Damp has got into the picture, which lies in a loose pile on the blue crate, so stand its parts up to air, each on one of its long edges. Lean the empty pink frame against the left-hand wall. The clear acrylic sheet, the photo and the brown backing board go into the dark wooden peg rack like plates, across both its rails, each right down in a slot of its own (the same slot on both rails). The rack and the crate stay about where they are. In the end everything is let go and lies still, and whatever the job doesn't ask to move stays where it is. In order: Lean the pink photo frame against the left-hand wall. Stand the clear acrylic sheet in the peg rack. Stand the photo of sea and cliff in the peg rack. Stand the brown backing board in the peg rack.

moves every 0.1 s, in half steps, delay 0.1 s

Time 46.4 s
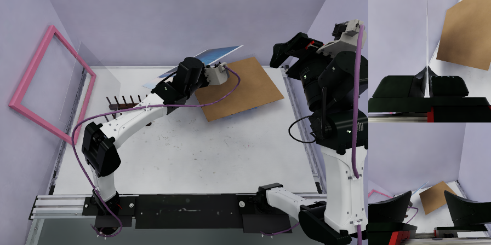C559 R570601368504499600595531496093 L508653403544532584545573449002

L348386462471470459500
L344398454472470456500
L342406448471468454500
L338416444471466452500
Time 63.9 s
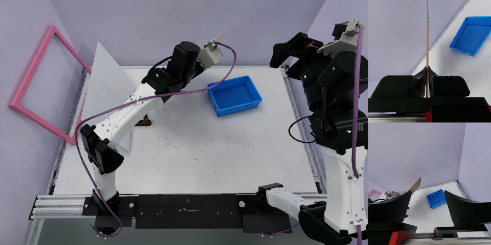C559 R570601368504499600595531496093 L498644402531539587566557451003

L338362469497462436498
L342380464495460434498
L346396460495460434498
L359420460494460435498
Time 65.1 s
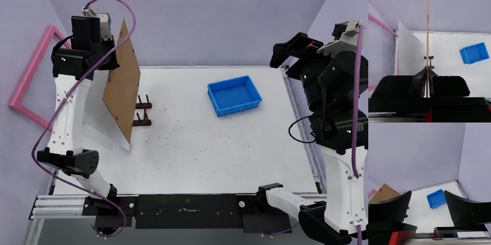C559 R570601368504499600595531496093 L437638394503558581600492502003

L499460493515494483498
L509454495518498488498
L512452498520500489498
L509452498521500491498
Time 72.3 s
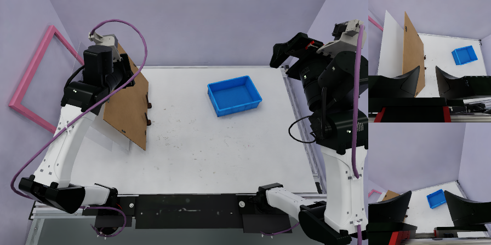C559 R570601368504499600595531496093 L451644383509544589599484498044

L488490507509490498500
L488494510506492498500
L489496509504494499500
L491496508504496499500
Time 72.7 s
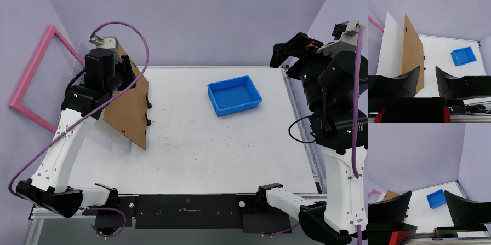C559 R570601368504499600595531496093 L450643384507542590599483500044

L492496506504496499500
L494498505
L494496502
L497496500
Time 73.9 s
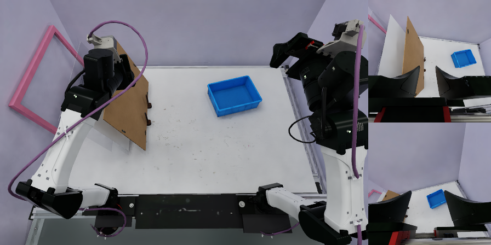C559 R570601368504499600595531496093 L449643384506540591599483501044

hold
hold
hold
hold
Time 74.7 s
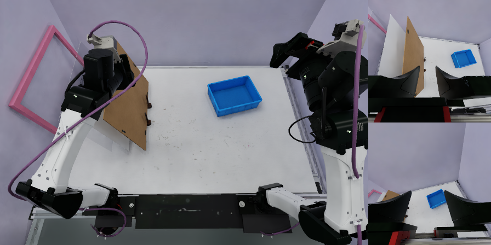C559 R570601368504499600595531496093 L449643384506540591599483501044

done
